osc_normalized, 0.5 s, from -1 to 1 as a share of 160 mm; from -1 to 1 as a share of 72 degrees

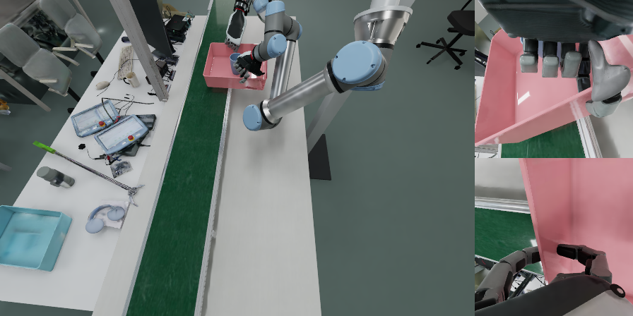R 532 -150 314, 26 -36 -90, 8 93 -35, 7, tips 17 127 186, 20 150 184, 5 133 125, -17 130 124, -39 129 119. L 478 158 318, 44 39 -81, 25 -92 -31, 6, tips -27 121 191, -26 143 187, -13 128 130, 9 128 128, 30 129 121. Camera 438 1043 1105, 3 -45 -89, -100 -6 0

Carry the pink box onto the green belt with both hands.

[0.648, -0.060, -0.218, 0.000, 0.000, 0.000, 1.00, 0.000, 0.000, 0.000, 0.000, 0.000, 0.000, 0.000, 0.000, 0.000, 0.000, 0.000, 0.000, 0.000, 0.000, 0.000, 0.648, -0.055, -0.211, 0.000, 0.000, 0.000, 1.00, 0.000, 0.000, 0.000, 0.000, 0.000, 0.000, 0.000, 0.000, 0.000, 0.000, 0.000, 0.000, 0.000, 0.000, 0.000]
